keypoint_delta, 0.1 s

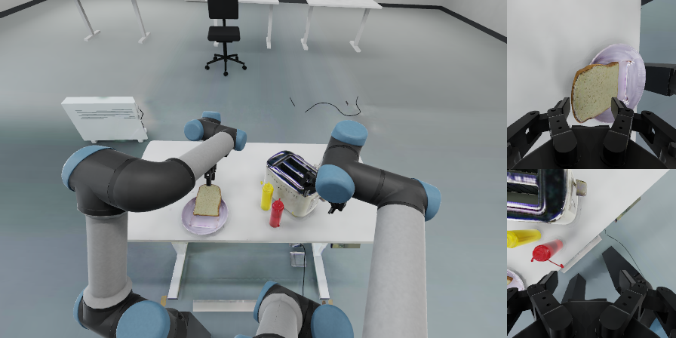R 230 608 403, -1 100 -1, 74 0 -67, 85. L -168 799 639, -5 88 -47, -9 -47 -88, 59. Camera 910, 2 75 67, 100 -3 0

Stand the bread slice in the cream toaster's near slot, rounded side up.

R500500500 L502519520499494496498495485
